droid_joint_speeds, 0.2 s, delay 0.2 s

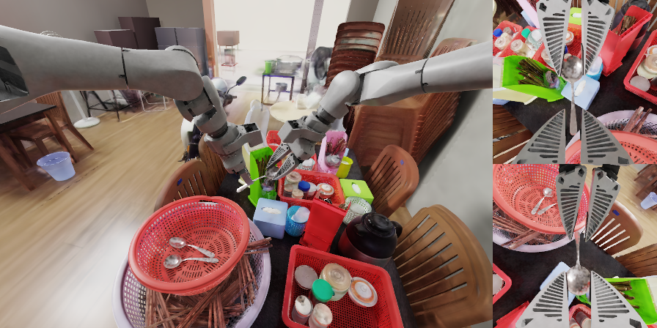R joints 65 -39 -133 -82 46 7 49, 603 -65 319, 11 48 -87, 88 36 31, 41. L joints -56 41 106 -108 -79 56 -10, 572 22 312, 30 -32 -90, -93 -31 -20, 25. Base. Camera 53 25 746, 81 1 -58, 1 -100 1

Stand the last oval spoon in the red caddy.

[0.06, 0.04, -0.03, 0.00, -0.29, 0.17, -0.06, 1.00, -0.06, 0.03, 0.13, -0.03, 0.23, 0.00, -0.29, 0.83, 0.000, 0.000, 0.00]
